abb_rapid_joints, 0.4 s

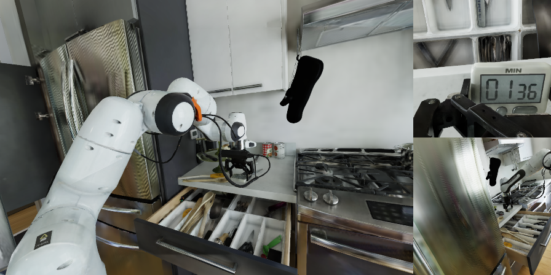R joints -31 32 21 -88 -12 119 -2, 675 -164 48, -1 2 -100, 10 100 2, 84. Camera -130 -414 431, 87 46 -17, 45 -89 -9
MoveAbsJ [-31.2,32.0,21.1,-88.4,-12.1,118.9,-2.5], vmax, fine, tool0;
g_MoveTo 83.7;

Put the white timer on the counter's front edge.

MoveAbsJ [-28.3,40.5,20.5,-78.9,-14.4,118.4,-4.9], vmax, fine, tool0;
g_MoveTo 58.4;
